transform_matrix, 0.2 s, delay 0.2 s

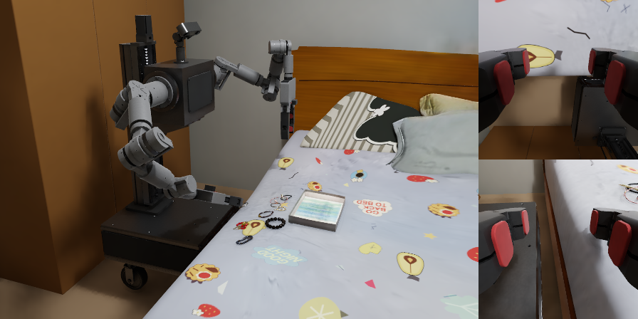R 313 -58 554, 15 88 -46, 99 -15 4, 106. L 469 422 753, 4 -3 -100, -1 -100 3, 106. Base. Camera 981 -1685 1391, -33 88 -34, 94 35 0
right matrix: 0.037 0.988 0.151 0.313 0.455 -0.152 0.877 -0.058 0.890 0.036 -0.455 0.554; gripper: 0.106
left matrix: 0.999 -0.009 0.037 0.469 -0.008 -1.000 -0.027 0.422 0.038 0.027 -0.999 0.753; gripper: 0.106
base: 0.000 0.000 0.000

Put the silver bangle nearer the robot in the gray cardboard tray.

right matrix: 0.044 0.986 0.159 0.333 0.461 -0.161 0.872 -0.061 0.886 0.035 -0.462 0.558
left matrix: 0.999 -0.009 0.038 0.469 -0.008 -1.000 -0.027 0.423 0.038 0.027 -0.999 0.753
